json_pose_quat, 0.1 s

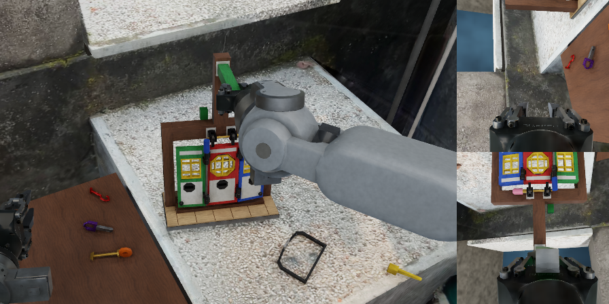R 694 -84 358, 90 12 -41, -12 99 2, 20. L 578 270 185, 94 0 -34, -34 0 -94, 36. Camera 2 3 869, 71 -10 -69, -7 -100 7
{"right": {"position": [0.694, -0.084, 0.358], "rotation": [0.541, -0.048, 0.839, 0.040], "gripper": 0.020}, "left": {"position": [0.578, 0.270, 0.185], "rotation": [0.408, -0.577, 0.579, -0.407], "gripper": 0.036}}

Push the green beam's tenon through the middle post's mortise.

{"right": {"position": [0.696, -0.085, 0.355], "rotation": [0.541, -0.047, 0.839, 0.038], "gripper": 0.000}, "left": {"position": [0.579, 0.271, 0.185]}}
